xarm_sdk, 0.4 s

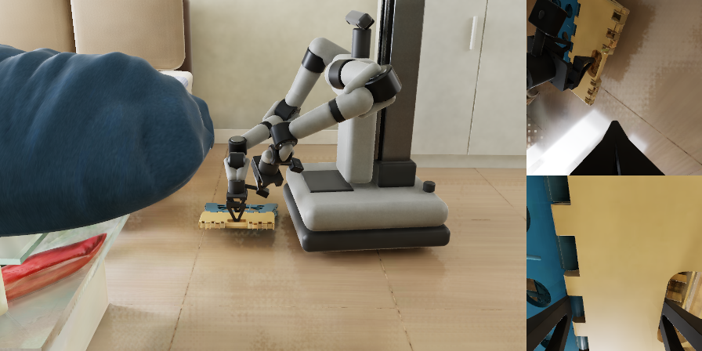R 397 41 92, 0 -1 -100, 12 99 -1, 67. L 334 235 267, 17 -50 -85, -24 81 -53, 0. Camera 488 1797 878, -10 -93 -34, -99 10 0
right.set_servo_cartesian([397.4, 41.5, 92.4, -179.2, 0.0, 173.0])
right.set_gripper_position(633)
left.set_servo_cartesian([333.6, 235.0, 267.4, -148.1, 1.2, -162.8])
left.set_gripper_position(0)

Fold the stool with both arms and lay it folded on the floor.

right.set_servo_cartesian([397.3, 40.2, 62.7, -171.6, 0.0, 175.2])
right.set_gripper_position(246)
left.set_servo_cartesian([332.2, 233.1, 270.2, -147.7, 0.9, -163.0])
